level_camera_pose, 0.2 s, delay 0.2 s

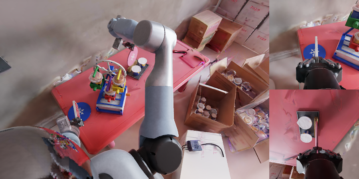R -13 700 805, 26 87 43, -86 1 51, 6. L -323 754 306, -26 71 66, 93 0 37, 11. Camera 883, 0 83 55, 100 0 0
R497675451526587543414501551006 L419689326474571566593500537011

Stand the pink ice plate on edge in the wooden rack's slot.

R497677451526587543414501551000 L419689326474571566593500537000
